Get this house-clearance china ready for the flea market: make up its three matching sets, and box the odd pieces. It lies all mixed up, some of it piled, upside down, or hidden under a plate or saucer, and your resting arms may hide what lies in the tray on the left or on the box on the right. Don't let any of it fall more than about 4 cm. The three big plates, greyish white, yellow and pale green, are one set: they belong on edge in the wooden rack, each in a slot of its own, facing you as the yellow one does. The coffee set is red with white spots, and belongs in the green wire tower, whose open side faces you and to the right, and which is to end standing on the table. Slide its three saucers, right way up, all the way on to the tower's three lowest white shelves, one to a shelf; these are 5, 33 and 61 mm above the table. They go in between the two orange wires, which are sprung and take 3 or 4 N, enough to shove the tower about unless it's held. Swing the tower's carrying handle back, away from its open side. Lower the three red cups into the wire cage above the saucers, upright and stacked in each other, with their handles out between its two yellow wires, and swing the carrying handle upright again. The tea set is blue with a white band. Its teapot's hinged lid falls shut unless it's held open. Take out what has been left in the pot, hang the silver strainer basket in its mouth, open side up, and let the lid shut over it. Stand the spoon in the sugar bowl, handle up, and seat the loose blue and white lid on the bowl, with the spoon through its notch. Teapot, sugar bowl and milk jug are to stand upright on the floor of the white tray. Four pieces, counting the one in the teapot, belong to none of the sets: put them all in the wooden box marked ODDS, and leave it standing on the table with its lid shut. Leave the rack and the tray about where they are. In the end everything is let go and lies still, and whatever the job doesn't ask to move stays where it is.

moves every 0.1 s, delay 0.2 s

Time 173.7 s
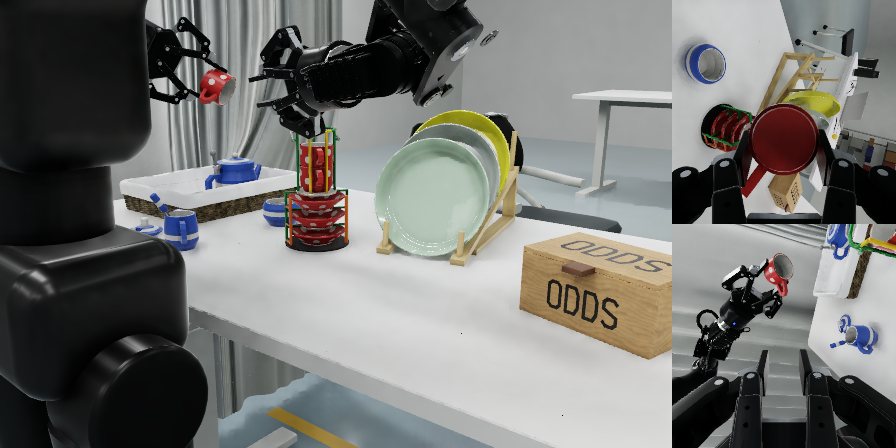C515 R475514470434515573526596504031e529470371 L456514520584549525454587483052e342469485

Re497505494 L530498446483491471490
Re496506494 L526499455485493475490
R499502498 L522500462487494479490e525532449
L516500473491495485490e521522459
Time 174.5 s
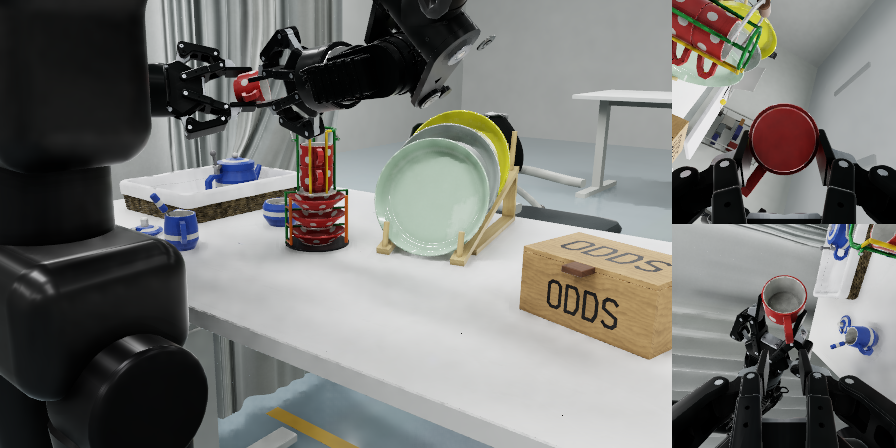C515 R475514470434515574526596504031e528472371 L473512490595503531513587453052e353498452

hold
hold
hold
hold
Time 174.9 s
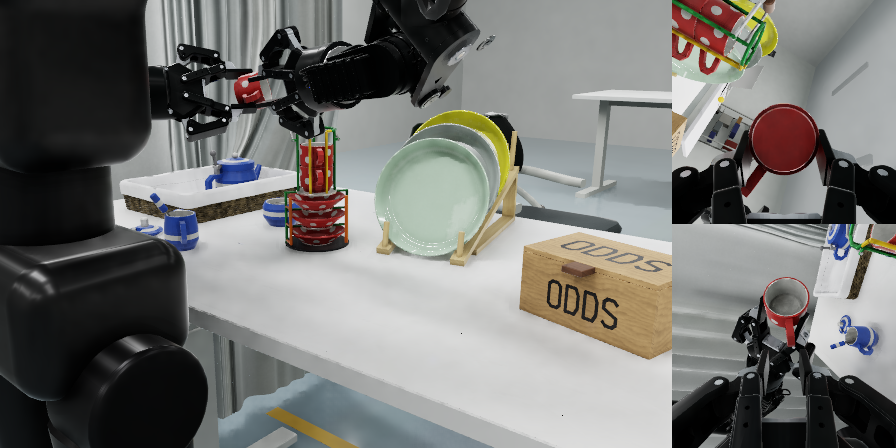C515 R475514470434515574526596504031e528472370 L473513489595502531514586451052e353499451

hold
R498504505505499499500
R497508509510499498500
R493508514508499499500
R489506514504499500500
R488501515e490515509
R488501515e490515508
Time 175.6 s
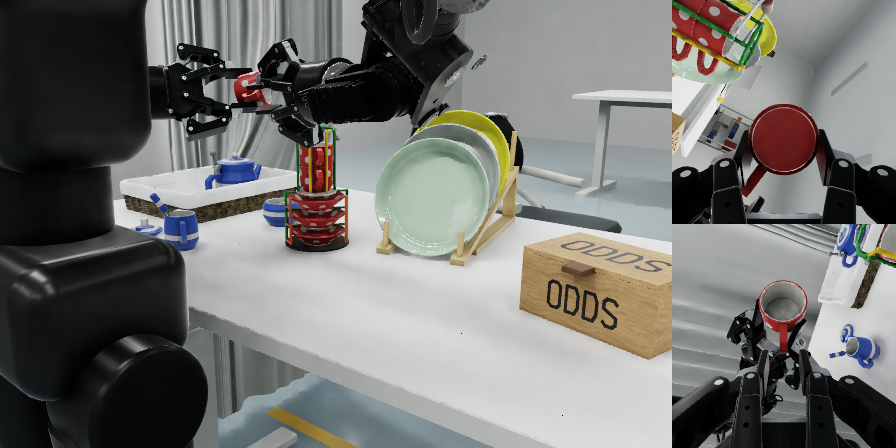C515 R474516473433509574528595513031e526476374 L473512489595502531515586452052e353499451

R492500509500500501468
R496500503500500500468
R500500501500500500481
R500500501500500500492
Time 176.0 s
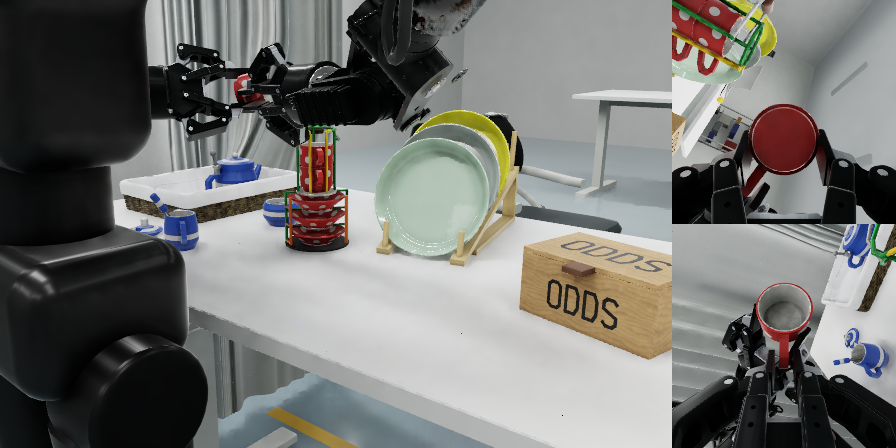C515 R470516478433508573528595515014e523481377 L473512489595502531515586452052e353499451

R500500500500500500492
R500500500500500500492
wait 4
L501500500500500500518
L501500500500500500518
L500500500500500500516
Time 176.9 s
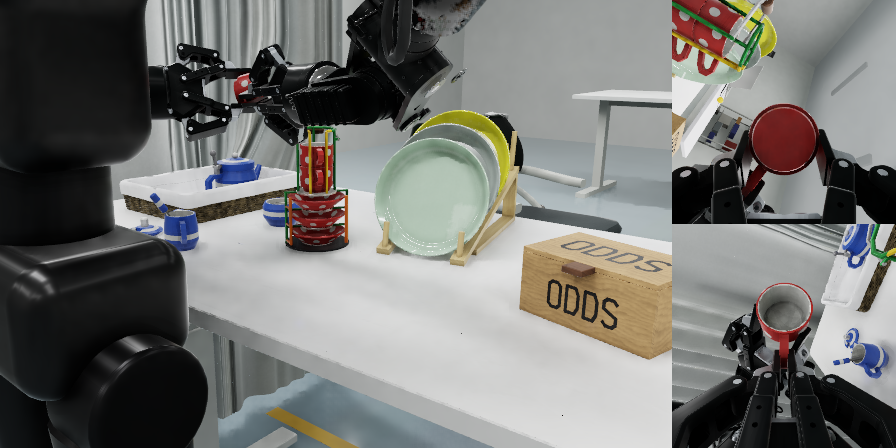C515 R470516478433508573528595515008e523481377 L473513489595502531515586452052e353499451

L500500499
hold
hold
hold
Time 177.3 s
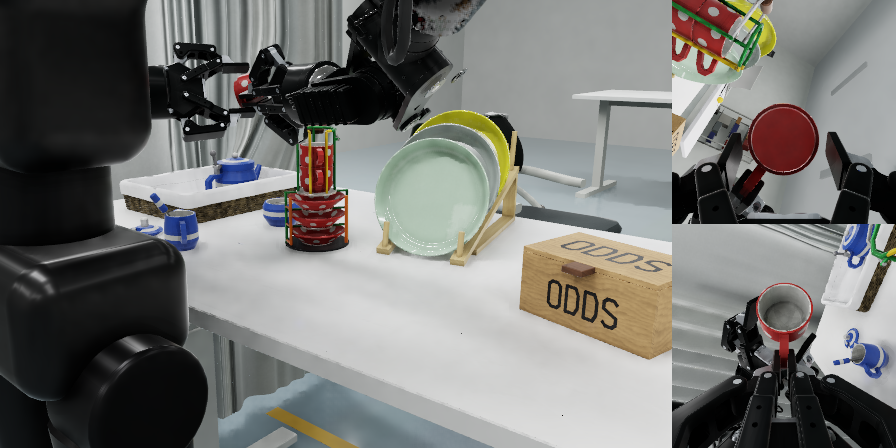C515 R470516479433508573528595515008e523481377 L473512489595502531515586452068e353498451

L488500496
L476500492
R505500503500500493492 L466504490502500502500
R510501506499499485492 L462506490505500502500
R516499510499498476492 L467514498514500505500
R520499512498498471492e513479506 L473524507521501509500
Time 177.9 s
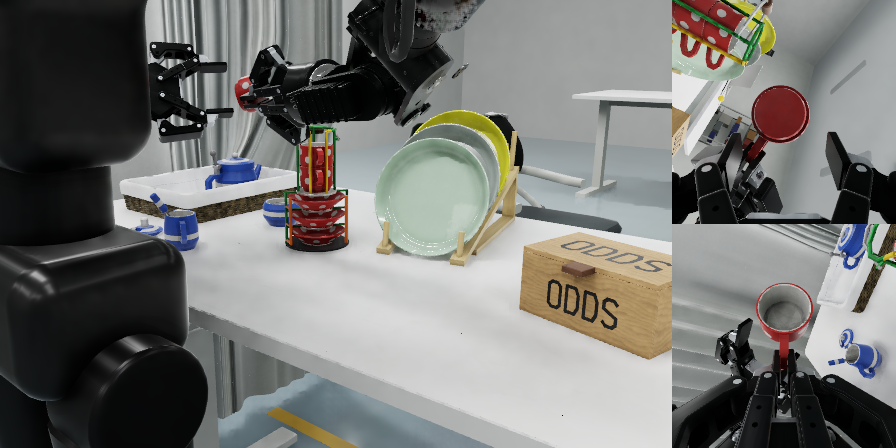C515 R471517479433513573534593514008e524479378 L464512486595500531515587454068e347494449

R523497513498497468492e512478509 L498527526526501510466
R523497513498497467492 L521527539528501510466
R523496515498497467492 L538519547526501506476e539530529
R522496515498497468492 L543515546522501505494e545527529
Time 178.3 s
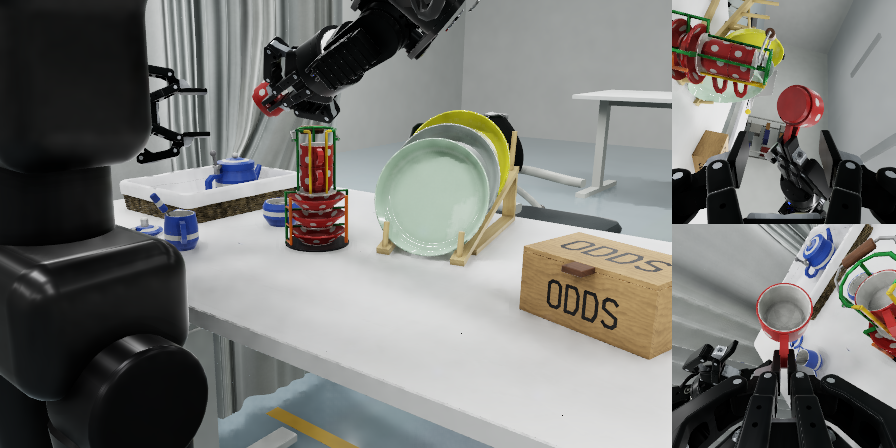C515 R479519484443543570569571513008e529471381 L458521490595503530503598482050e346492453

R521497514498497467492 L544510542516500504500
R519497514498496467492 L543506537513500503500
R517496514499496470492e501472531 L534503527509501501500
R515496514499496473492e499470532 L525501519506501500500
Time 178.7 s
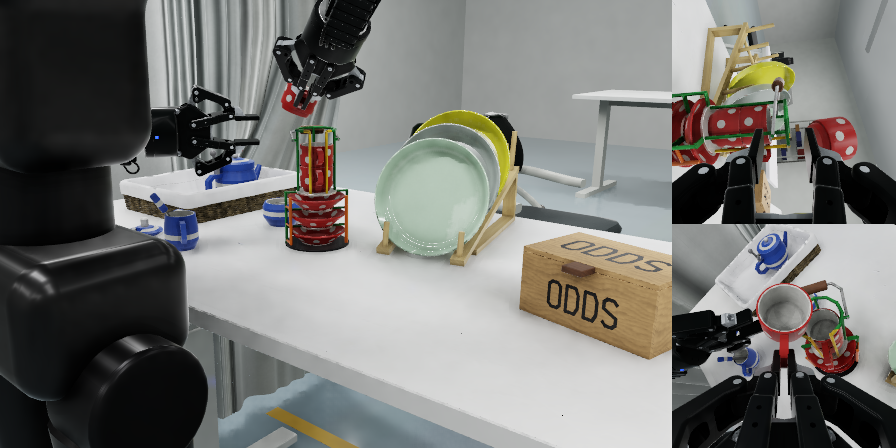C515 R490519489468568566594532513008e531463389 L474529506595503530494599510035e361501464

R510501510499497481492 L512500509
R503508506500498490492 L505499503
R501509501500499496492
R499503500e500494504
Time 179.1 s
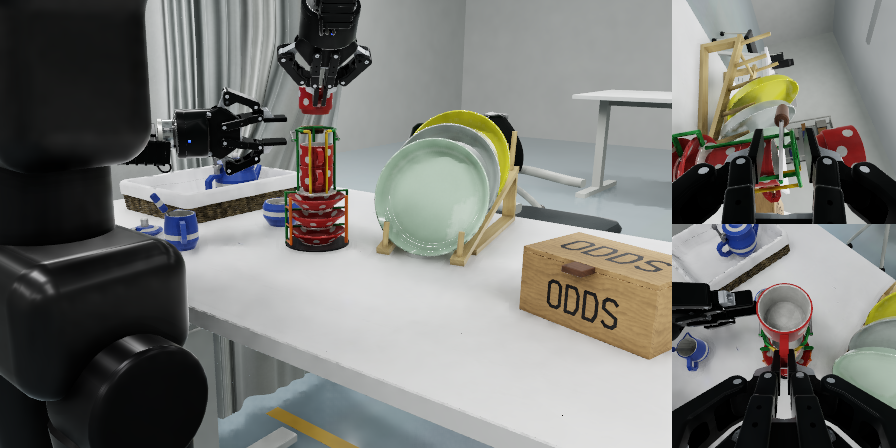C515 R495519493489576564599501516008e531455399 L482529513596501529493598518035e370503470

Re500493503
R501498501
R500499501
hold
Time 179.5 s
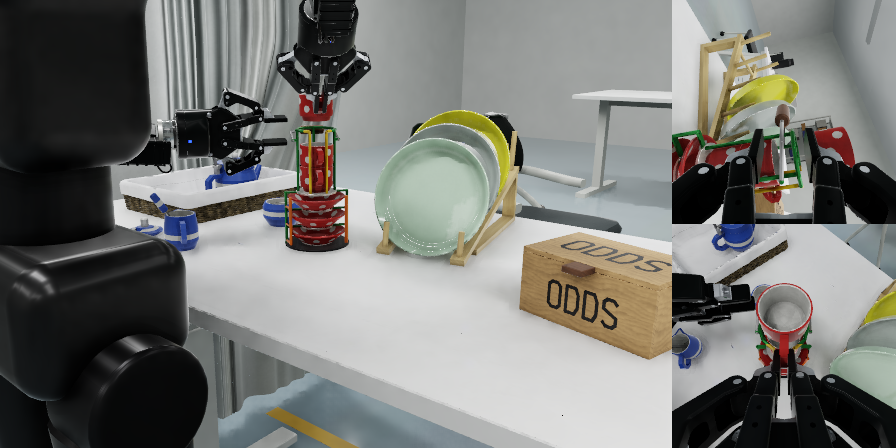C515 R495521493490576564599499517008e530454401 L482529513596501529493598518035e370504470

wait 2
R500503500
R499506499500499501492
R499508498
R500508498e500493504
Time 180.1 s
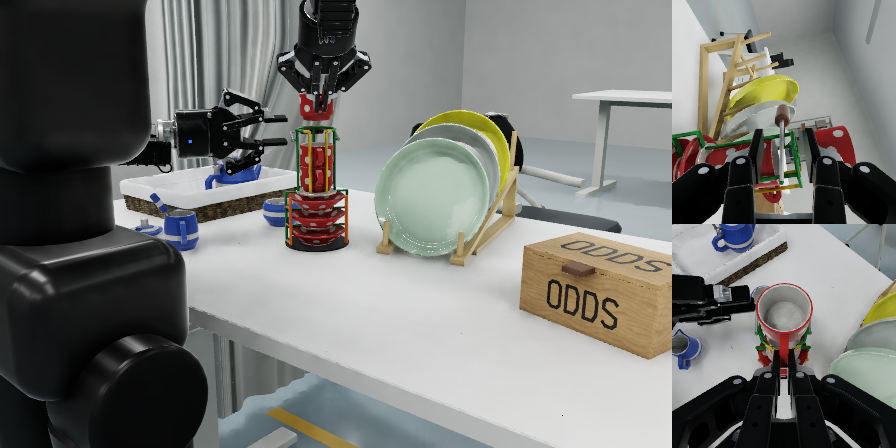C515 R496521494490576564599498517008e530454401 L482529513596501529493598518035e370504470

R500508499e499492506
R500504501
R499505501
R499506501
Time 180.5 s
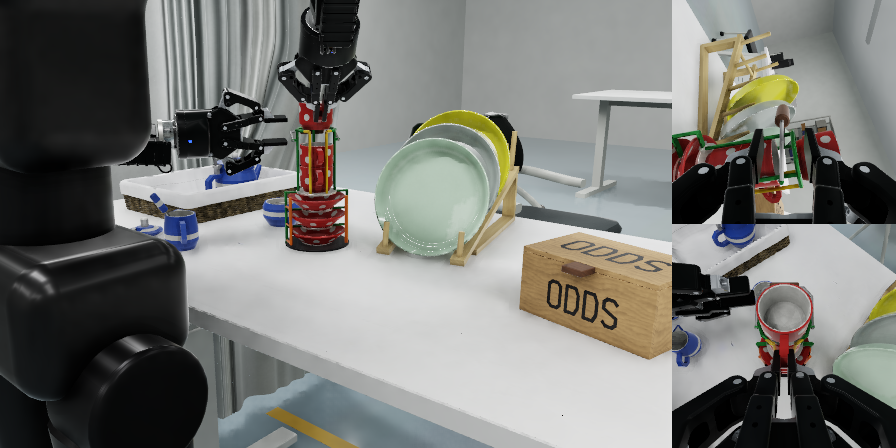C515 R495524493489576564598500517008e530453401 L482529513596501529493598518035e370504470

R499507500
R499507500
R499508499
R499507499e499498504
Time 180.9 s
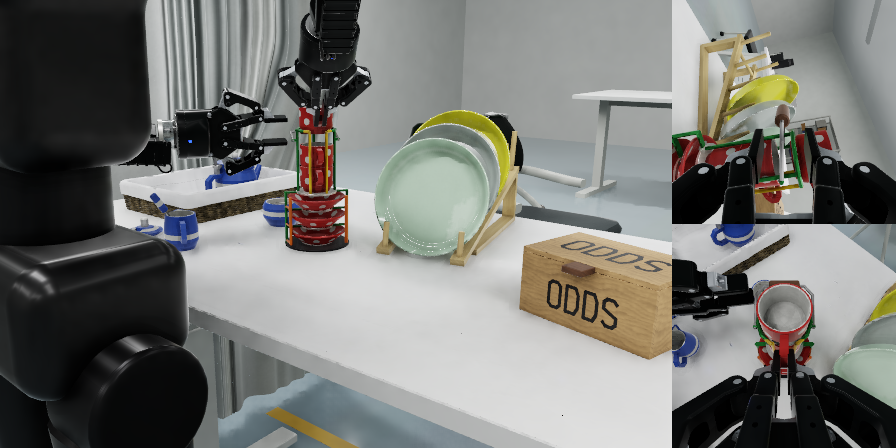C515 R495526493489576564598499518008e530453402 L482529513596501529493598518035e370504470

R499507499e499498504
R499507500
R499506500
R500508500
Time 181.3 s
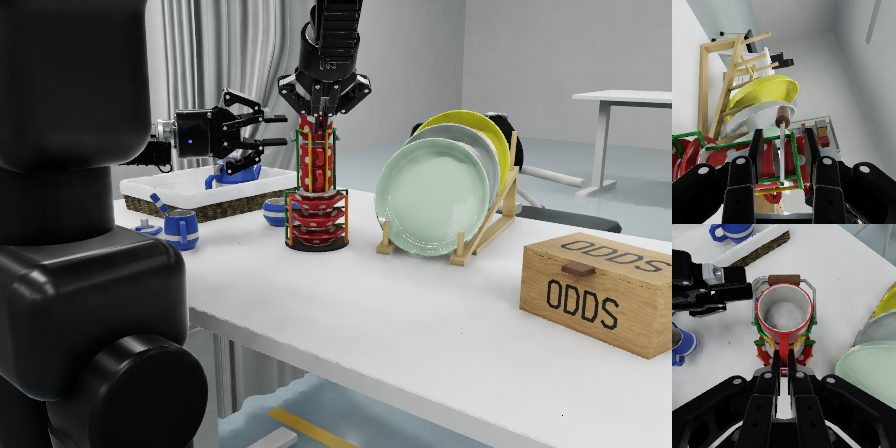C515 R495529493489576564598499518008e530453403 L482529513596501529493598518035e370504470

R500508501
R500508500
R500504500500499500516
R500502500500499500516
